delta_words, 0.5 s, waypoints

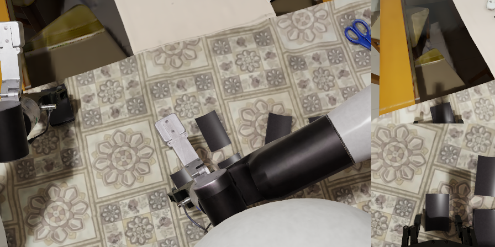R 10 1028 205, -17 94 30, 86 -1 51, 59. L -285 981 375, -6 82 57, 100 0 9, 69. Camera 1080, 0 95 30, 100 0 0

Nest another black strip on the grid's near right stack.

R left 5 down 34 away 10 tipaway 0 open 1 L right 0 tipaway 0 close 1
